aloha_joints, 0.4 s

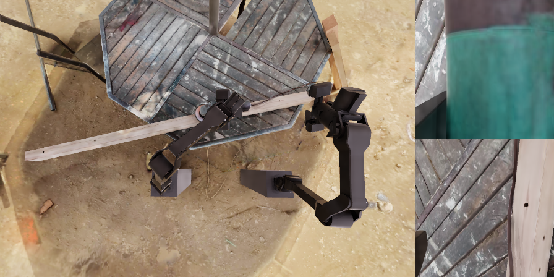R joints -4 73 77 -50 0 73, 350 -332 267, 70 -4 -72, -70 -24 -67, 82. L joints -46 112 93 -41 -19 48, 381 3 131, 56 -11 -82, -83 -6 -56, 57. Camera 81 73 866, 19 1 -98, 1 -100 -1
[-0.795, 1.955, 1.625, -0.713, -0.323, 0.845, 0.66, -0.065, 1.272, 1.343, -0.869, -0.003, 1.277, 0.95]

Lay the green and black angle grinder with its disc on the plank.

[-0.794, 1.959, 1.600, -0.688, -0.321, 0.845, 0.19, -0.065, 1.272, 1.343, -0.869, -0.003, 1.277, 0.97]
